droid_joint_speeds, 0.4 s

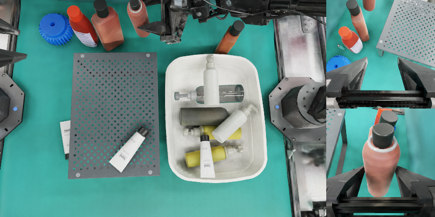R joints -33 11 24 -80 -24 52, 215 18 166, 10 88 -47, 97 2 23, 51. L joints 20 -58 47 1 54 -2, 78 259 277, 26 -67 -69, -93 -36 0, 49. Camera -127 -8 691, 18 -5 -98, 0 -100 5

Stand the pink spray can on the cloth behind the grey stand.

[-0.12, 0.35, -0.19, 0.04, -0.39, 0.10, 0.87, 0.00, 0.00, 0.00, 0.00, 0.00, 0.00, 0.24]
